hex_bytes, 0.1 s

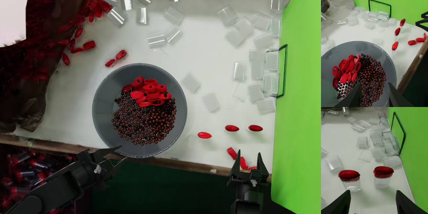R 246 1177 -69, 14 39 91, 99 -2 -14, 52. L -99 1031 -57, 74 52 44, 47 7 -88, 29. Camera 1298, 0 100 6, 100 0 0

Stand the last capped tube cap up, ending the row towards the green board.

7DF80E80B7ED7DE7FF798800800800800800800B44
